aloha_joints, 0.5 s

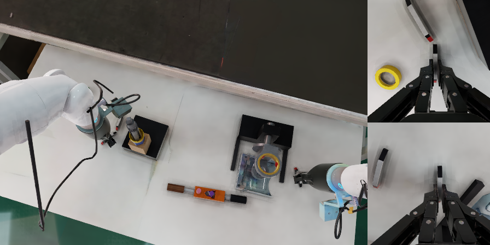R joints 92 -47 -89 64 -98 -61 -90, 465 -314 18, 19 7 -98, -36 93 -1, 6. L joints -114 71 150 -53 51 44 -70, 467 304 16, 10 7 -99, -58 -81 -12, 6. Camera 232 5 931, 34 7 -94, 20 -98 0
[-1.985, 1.241, 2.612, -0.922, 0.890, 0.774, -1.230, 0.06, 1.603, -0.824, -1.553, 1.114, -1.715, -1.056, -1.571, 0.06]

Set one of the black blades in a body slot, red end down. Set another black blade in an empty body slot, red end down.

[-2.025, 1.220, 2.612, -0.959, 0.887, 0.784, -1.227, 0.00, 1.638, -0.806, -1.549, 1.142, -1.694, -1.099, -1.558, 0.00]
